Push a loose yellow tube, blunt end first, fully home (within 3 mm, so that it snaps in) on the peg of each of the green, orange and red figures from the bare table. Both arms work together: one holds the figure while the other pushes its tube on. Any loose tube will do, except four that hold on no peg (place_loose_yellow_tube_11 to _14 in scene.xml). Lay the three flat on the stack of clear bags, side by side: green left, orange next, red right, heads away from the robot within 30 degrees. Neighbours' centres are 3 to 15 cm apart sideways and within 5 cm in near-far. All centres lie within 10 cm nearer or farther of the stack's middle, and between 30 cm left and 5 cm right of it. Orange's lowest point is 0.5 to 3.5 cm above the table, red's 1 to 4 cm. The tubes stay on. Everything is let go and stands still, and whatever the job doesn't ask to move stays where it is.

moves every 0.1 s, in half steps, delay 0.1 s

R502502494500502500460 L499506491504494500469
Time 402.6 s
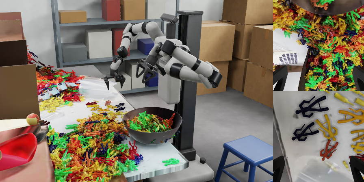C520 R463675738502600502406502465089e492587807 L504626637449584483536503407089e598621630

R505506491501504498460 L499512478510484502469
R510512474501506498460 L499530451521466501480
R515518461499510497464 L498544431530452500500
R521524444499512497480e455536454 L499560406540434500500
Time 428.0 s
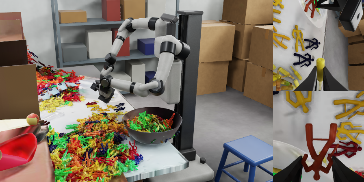C520 R436688753486599495424486437039e489574794 L454677712506538592542415533008e526640645

R442448461505406521500e496490488 L481512561519480477500
R455456449505406521500e491496484 L489508553510490489500
R481466425501406520500 L493504531504496495500
R495474417503408520500 L495500519e490490498
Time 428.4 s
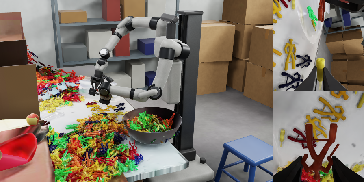C520 R428680743479596485484481403039e488572790 L451679722500531595529409529008e525648655

R505478412502418518500 L499502508e493482485
R505480419500430517500 L499504497
R502486448500454513500
R499490468502472507500
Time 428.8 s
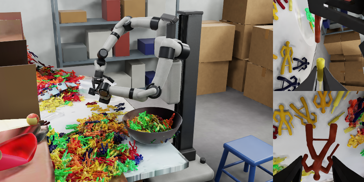C520 R431677727479594474534482408039e485571784 L451679723501530595528408528008e524647654

R496494488501488503500 Le495488490
R492494497 Le495488490
R491494501 L499504497
R490494503
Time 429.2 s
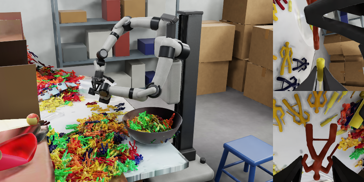C520 R431677726480594473539482410039e484571782 L451679723500530596528408528008e524646653

R491496501
R491494501
R494496500
R496498500
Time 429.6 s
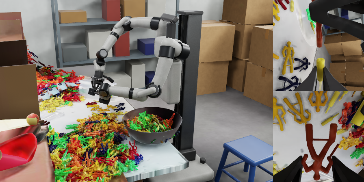C520 R430676726479594473539483409039e484571782 L450679722500530595528408529008e524646653

hold
hold
hold
hold
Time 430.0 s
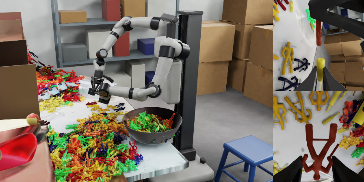C520 R430676726479594473539483409039e484571782 L451679723500530596528408528008e523645653

L497500501
L495500502500502500500
L488498504499504502500
L482494504499506502500e470462495
L477492504499506502500e465456498
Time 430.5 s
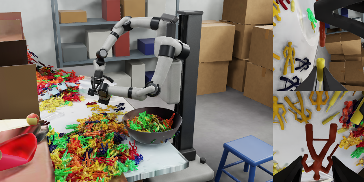C520 R430676726479594473539483409039e484571782 L449680723502530595528408529008e521642653

L475488504
L477488504499502502500
L482492508
L483494506
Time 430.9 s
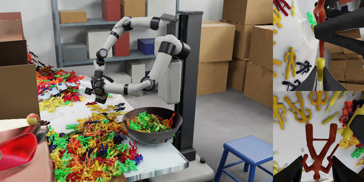C520 R430676726479594473539483409039e484571782 L445679723504531595529409528008e516636653

L481492506e478474509
L480492503e478472509
L478492502
L480494503
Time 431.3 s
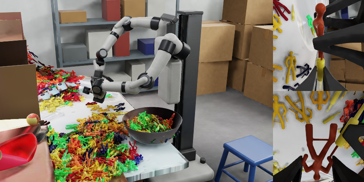C520 R430676726479594473539483409039e484571782 L442678724504530595529408528008e512633655

L480494503
L482494504
L486496503
R505500498 L495500502
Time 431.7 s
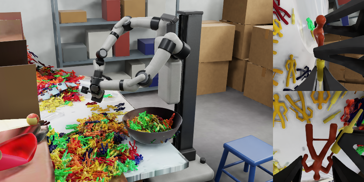C520 R429676727478594474539483409039e484571782 L440677724505530595528408527008e510630656

R506500496 L502500501
R508502496 L504502500
R507502498 L506502500
R505500498 L504502500
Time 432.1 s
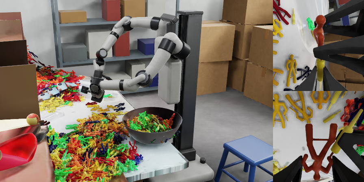C520 R430676726478594473539483409039e484571782 L440677724504531595529409528008e510631656

hold
hold
hold
L499500502500500500516
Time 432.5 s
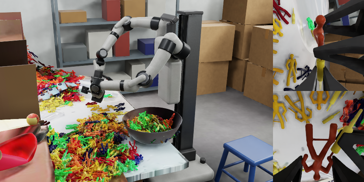C520 R430676726478594473539483409039e484571782 L440677724504531595529409528008e510631656

L499500502500502500516
R499500504 L500498496500502500512
R491500512 L498494489
R494506534504502500500 L503490474498504506500
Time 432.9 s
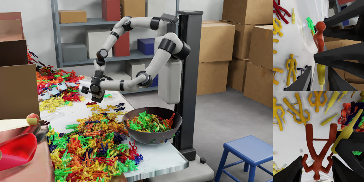C520 R431676726480594473540483410039e484571783 L440676724505530595530408527022e511630655

R496510556507502498500 L509488459495506509500
R496520597512502496500 L529490445486520520500
R493522621517502495500 L546486440479532533500
R495526641519502494500 L568486438471546549500
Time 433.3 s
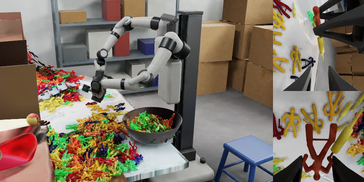C520 R432680741483597480539488409039e486571785 L446675716512539591546416529022e515625647

R498528644518502492500 L581488436465554560500
R501532646519502490500 L591494438463560561500
R505534647519502490500 L589494437460562562500
R506534645519502490500 L563498451465566560500
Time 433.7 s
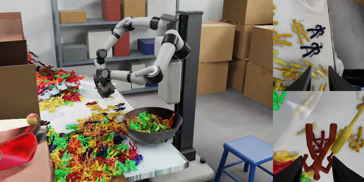C520 R432686772490599494538499408039e487574789 L465673705523571567590458514022e524613633

R505534647519502490500 L539504463471570555500
R506538634518502492500e497538525 L502514488478578547500
R509540621516502491500e495544524 L484520509481584540500e468506524
R512548590511502493500 L457528524484588539500e444526547
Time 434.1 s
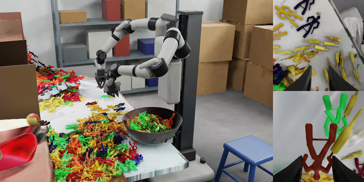C520 R432692793494600504538506408039e486579792 L466676702525587543595487472022e525607632

R510554570508502495500 L453532536485592535500
R505550534 L446536536486590533500
R498544512 L446532537486590533500
R498532495 L446532537486590533500
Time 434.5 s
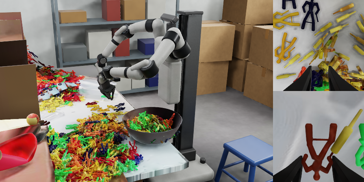C520 R434701803498600509537509407039e484586792 L456683709521596519560503420022e514611644

R494520498 L443532539485590535500
R496508505 L451538535486578531500
R494502504 L457542535490566526500
R495500502 L469546525494544517500
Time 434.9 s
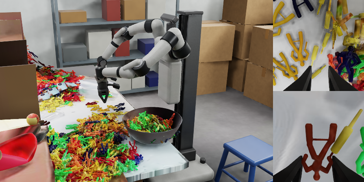C520 R434703802498600509537509407039e483588792 L445691714504600502507502400022e504614659

R495500502e504506512 L481546516497528509500
R495500502e503506514 L492536510499514504500
R504502508 L499526502
R508504514505500498514 L498510499
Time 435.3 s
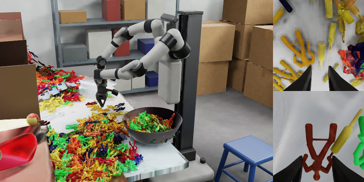C520 R433703801497600507538508408039e483589793 L443699717501600501494501400022e502617666

R497500503502500501513 L499504497
R494498500501500503509 L497500497
R496498499 L497500497
L497500497
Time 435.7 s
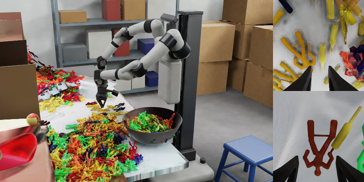C520 R433703802497600509537509408050e483589793 L443699717501600501494501400022e502618667

L497500497
hold
hold
hold
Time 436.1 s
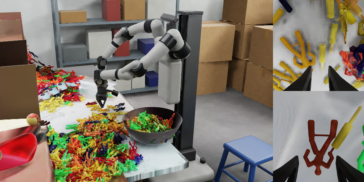C520 R433703802497600509537509408050e484588793 L443699717500600501494501400022e502618667

R500492500
R500484500
R497472490499498497500
R491460479
R488462446496496499496
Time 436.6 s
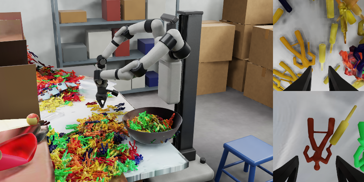C520 R433699801497600509538509408050e484586793 L443699716500600501494501400022e502618667

R484468417494494500500
R480482388492492497500
R474492362491490497500
R473502355491490497500e470520459
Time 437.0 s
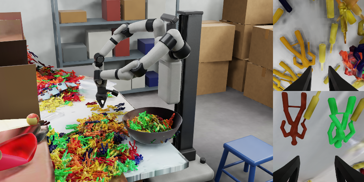C520 R430695782499600505543505410047e482584789 L443699716500600501494501400022e502618667

R477508366491490497500e471526457
R487518401492492497500
R499526429498496495500
R498520461
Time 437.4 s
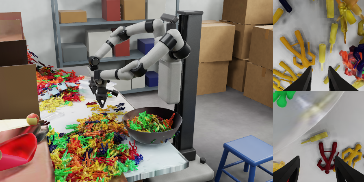C520 R425697760500600500548500412047e477588781 L443699716500600501494501400022e502618667

R496514475
R501510492
R501506498
hold
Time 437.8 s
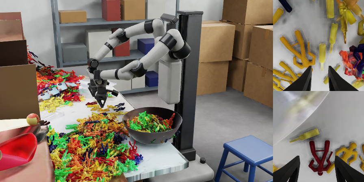C520 R425699758500600500548500412047e476590779 L443699716500600501494501400022e502618667

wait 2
R498506495
R496512492
R497528490
R497540490
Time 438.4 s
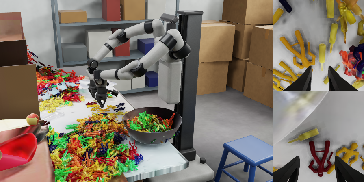C520 R425701758501600500547500412047e475592778 L443699716500600501494501400022e502618667

R500542494
R502536494
R500522494
R498512495
